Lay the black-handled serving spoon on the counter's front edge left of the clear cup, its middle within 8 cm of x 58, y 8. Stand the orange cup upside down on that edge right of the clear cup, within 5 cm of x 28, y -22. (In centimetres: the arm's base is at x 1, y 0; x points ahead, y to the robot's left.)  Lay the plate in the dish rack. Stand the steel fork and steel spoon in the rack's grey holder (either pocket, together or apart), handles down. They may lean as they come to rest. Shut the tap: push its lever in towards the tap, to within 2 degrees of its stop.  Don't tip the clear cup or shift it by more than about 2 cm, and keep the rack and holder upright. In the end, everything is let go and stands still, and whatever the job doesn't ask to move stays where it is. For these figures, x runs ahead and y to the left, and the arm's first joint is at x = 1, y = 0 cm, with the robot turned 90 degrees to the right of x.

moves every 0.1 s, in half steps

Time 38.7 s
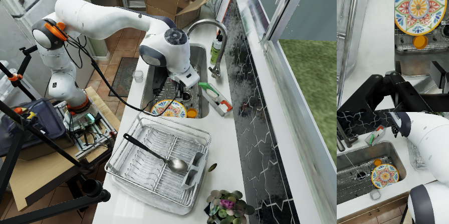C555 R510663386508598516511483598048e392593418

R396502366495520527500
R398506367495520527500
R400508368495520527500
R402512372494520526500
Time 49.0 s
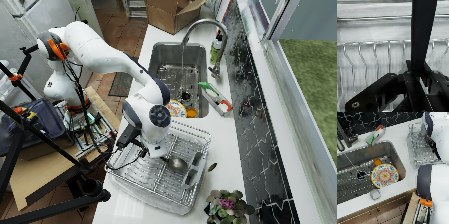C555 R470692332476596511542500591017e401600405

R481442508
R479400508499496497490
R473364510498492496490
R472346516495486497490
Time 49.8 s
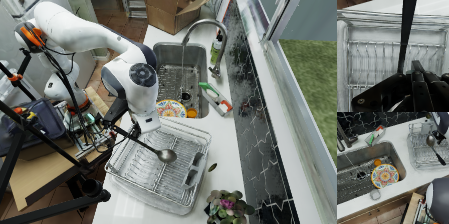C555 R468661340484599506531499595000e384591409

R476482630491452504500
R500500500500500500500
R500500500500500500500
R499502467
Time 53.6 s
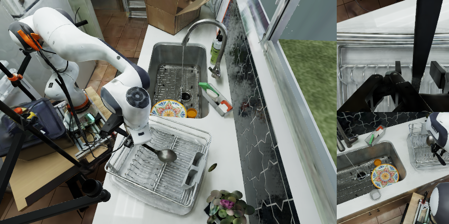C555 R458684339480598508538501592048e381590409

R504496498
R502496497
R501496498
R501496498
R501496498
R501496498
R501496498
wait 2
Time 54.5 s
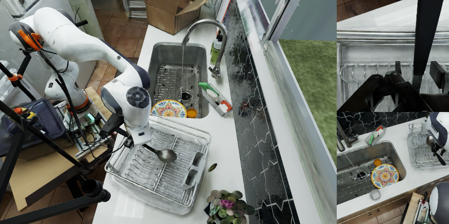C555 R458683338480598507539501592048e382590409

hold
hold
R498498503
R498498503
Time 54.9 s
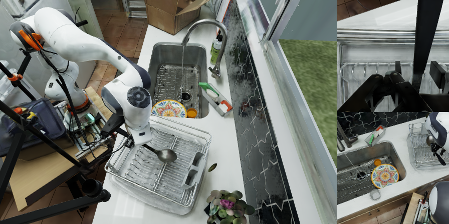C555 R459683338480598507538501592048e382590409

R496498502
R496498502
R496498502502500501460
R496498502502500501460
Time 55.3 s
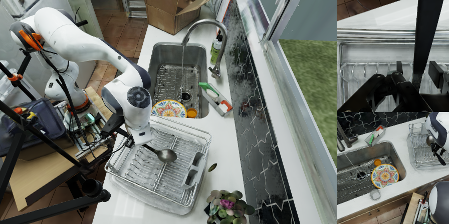C555 R459683338480598507538501593039e382590409

R496498502502500501460
R496500502502500501466
R496500502501500503477
R496500502501500503483
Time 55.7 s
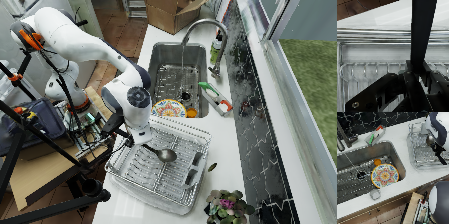C555 R459683338480598507538501593017e382590409

R496500502501500503483
R496500502502500501483
R496500502
R496500502
R496500502
R496500502
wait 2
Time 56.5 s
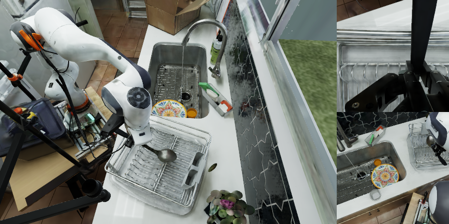C555 R458683339479598508538501593017e382590409

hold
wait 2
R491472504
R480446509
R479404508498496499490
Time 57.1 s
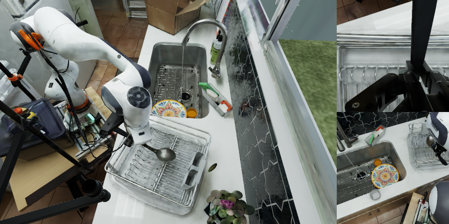C555 R457681340478597509538500593016e381590409

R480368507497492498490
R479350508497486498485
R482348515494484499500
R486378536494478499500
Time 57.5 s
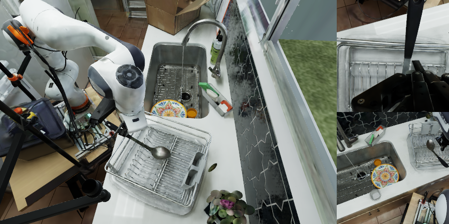C555 R455660342479597510533498594000e376588409

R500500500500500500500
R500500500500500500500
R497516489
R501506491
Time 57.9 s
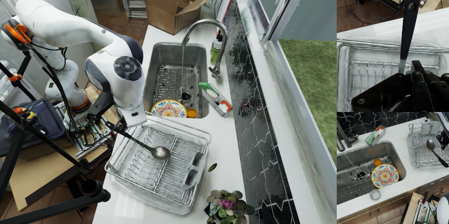C555 R455658343479597510531497595000e375588410

R503500495
R503500495
R503500495
R500520493498504499540
R498542492497506501540
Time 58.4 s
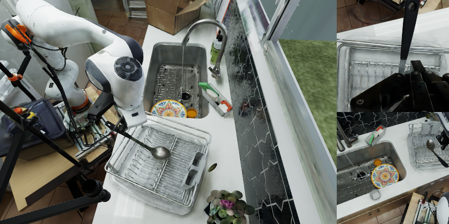C555 R454658343478597510531497595008e375588410

R498542492497506501540
R499552490496508500531
R502554489494510499521
R503546490494510499511
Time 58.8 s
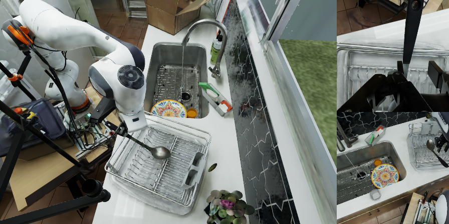C555 R453664343476596511533497594043e376588409

R503544490494510499500
R503540490494508499500
R503536490495508497500
R503532490495508497500
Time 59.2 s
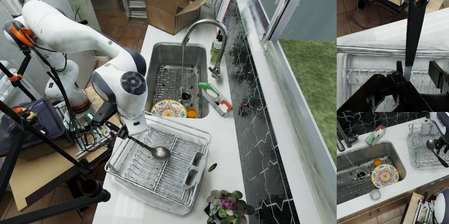C555 R453668342475596511535498594044e377588409

R503530490495508497500
R505530491495508497500
R506530494495508497500
R506530494495508497500
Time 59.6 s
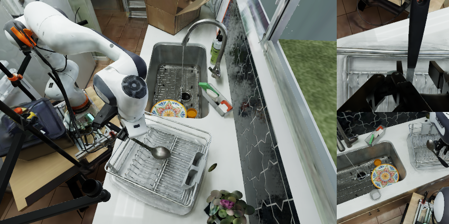C555 R452671342474596511536499593044e378589409

R506524494496506495500
R506518494494506494500
R508514495494506494500
R508512495496506495500
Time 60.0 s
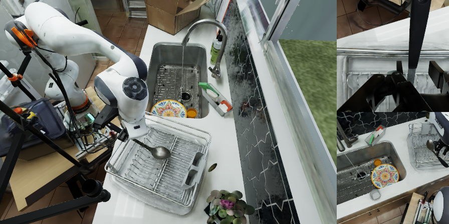C555 R453672342474596511537499593044e378589409

R507510497496504495500
R507510497496504495500
R506510494496504495500
R505510496496504495500
R505510496496504495500
R505510496496504495500
R505510496496504495500
R505510496496504495500
R504510498496504495500
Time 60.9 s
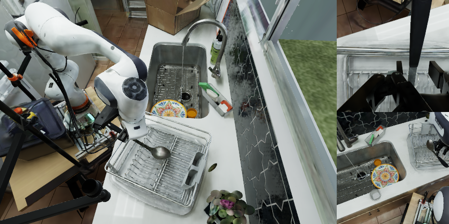C555 R453673341475596510538500592044e378589409

R503506499
hold
hold
R498496503
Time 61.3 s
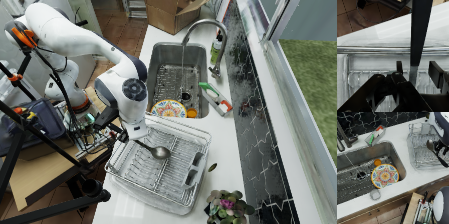C555 R453674341476597510539500592044e378589409

R498496503
R498496503
R498498503
R498498503
R498498503
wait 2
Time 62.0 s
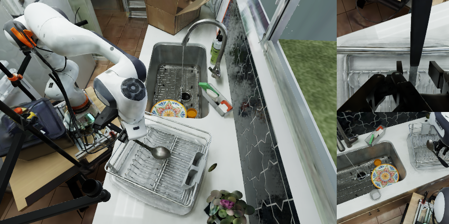C555 R453674341477597510539500592044e377588409

hold
hold
hold
hold
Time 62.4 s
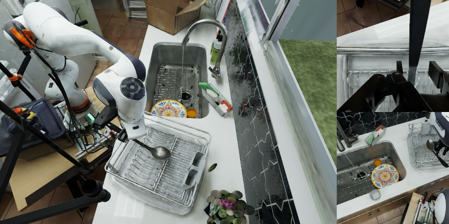C555 R453673341477597510539500592044e377588409

hold
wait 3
R496516500
R495530501
R495530501
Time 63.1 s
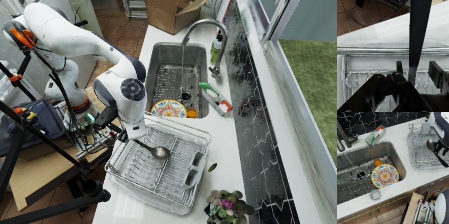C555 R453676342477597510539500592044e377588409

R492532502
R493528500
R495526501
R495520501
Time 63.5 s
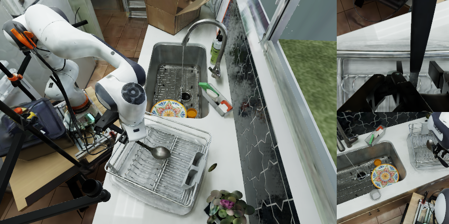C555 R453680342477597510539500592044e377588409

R495518501
R496516500
R496516500
R496516500
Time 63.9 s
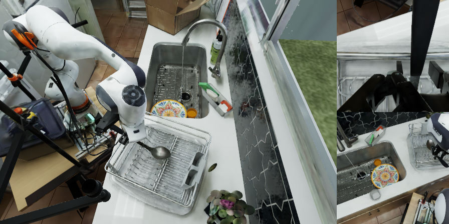C555 R452683343477597510539500592044e377588409

R496512500
R497506498
hold
hold
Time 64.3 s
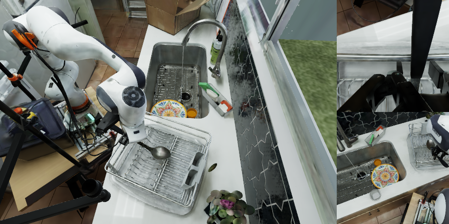C555 R452684343477597510539500592044e377588409

hold
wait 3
R498498499500500500460
R498500499500500500460
R500500500500500500460
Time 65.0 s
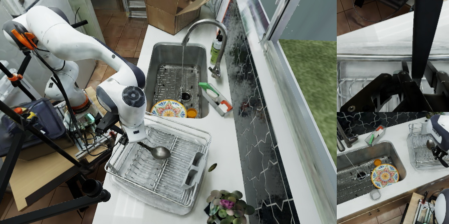C555 R452684342477597509539500592025e377588409

R500500500500500500470
R500500500500500500480
R500500500500500500483
R500500500500500500483
R500500500500500500483
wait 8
R500492500
R503484499
R503476499
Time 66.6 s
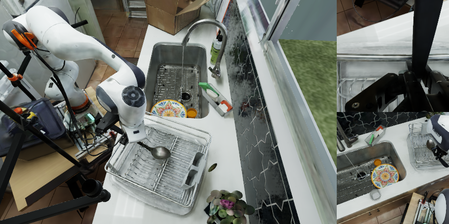C555 R452684342477597509539500592017e376588409

R504468498
R505462499
R505458499
R502466501
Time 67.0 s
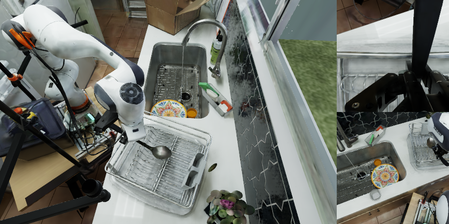C555 R453681342479597508539500592017e375588409

R499474502
R498482503503500507490
R498486503503500507490
R498486503503500507490
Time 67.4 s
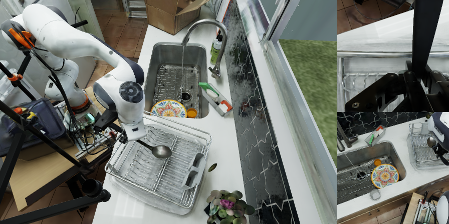C555 R453679342479597509539500592017e375588409

R498486503501500505490
R499486502
R499486502
R499486502
R499486502
R499486502
R499490502
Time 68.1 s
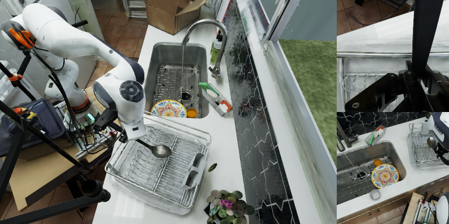C555 R452678342478597509539500592017e375588409

R500494500
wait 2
R501504498
R501504498
R501504498
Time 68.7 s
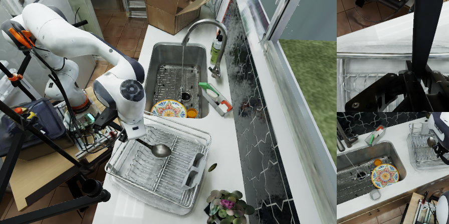C555 R452677342477597509539500592017e375588409

R502502497
hold
hold
hold
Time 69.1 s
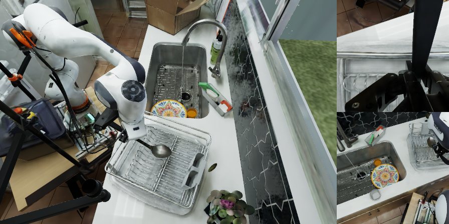C555 R453678342477597509539501592017e376588409

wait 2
R500474500
R500446500
R500404500500494493490
R501374498497488486490
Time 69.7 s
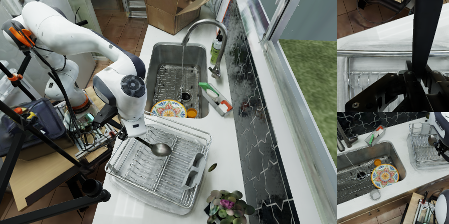C555 R453670341476597509539501592017e375588410

R499374521496478484490
R495384544497470482490
R493426575499464486490
R492466595501462487490
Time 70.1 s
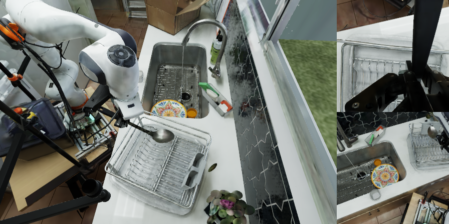C555 R454653346482598504528501596017e367586411

R491496604502462489490
R489518608502462492490
R487526607502460492490
R490528606502460489490
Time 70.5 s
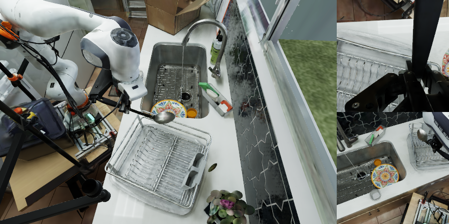C555 R453653361482598502512500599017e358585412

R494524580503468488490
R494524580501468487490
R495524583501466487490
R496526593501464487490
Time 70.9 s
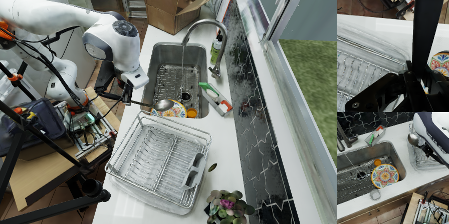C555 R453655373483599500498500600017e351585413

R498524578501470487490
R497524580501468487490
R496524584502466485490
R497526594502464485490
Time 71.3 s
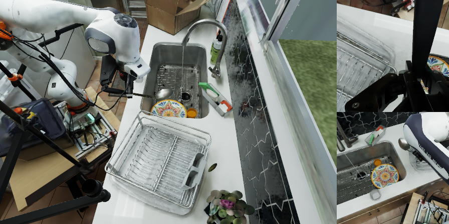C555 R452656385485599498485500599017e346586413

R498522578503470488490
R497524580503468488490
R497524582503466488490
R498526592504464486490
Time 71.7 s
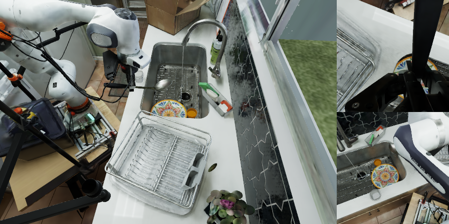C555 R452658397487599496472500596017e341586413

R499522579503470488490
R497522582504468486490
R497524587505466487490
R498526597505464487490
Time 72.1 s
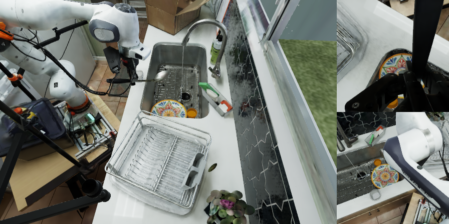C555 R452660408490599494458501591017e339587412

R498522581507470488490
R498522585507470488490
R498522590509468489490
R498524601509466489490
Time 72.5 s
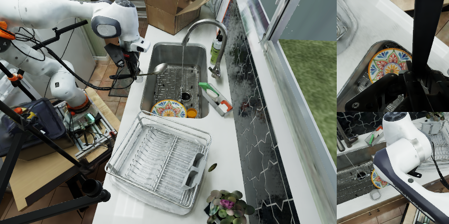C555 R452662419493599492447503584017e337587412

R497522587511472490490
R497524591511470490490
R497524594511468490490
R496526605512466491490
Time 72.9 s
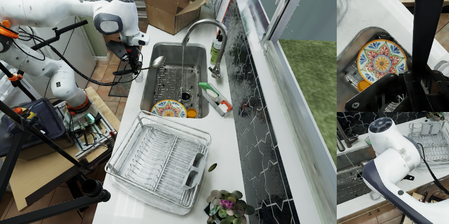C555 R452664431496600491436504576017e338587411

R495522586512472491490
R496524588512472491490
R497528591512472491490
R498532601514468492490
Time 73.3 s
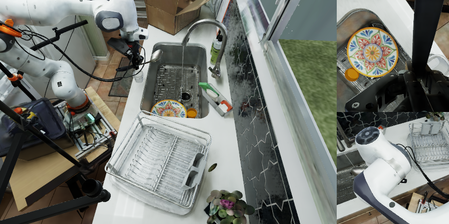C555 R452666443499600492427505568017e338587411

R496528584513474494490
R500532586512474496490
R502534590512474496490
R502538602515472495490
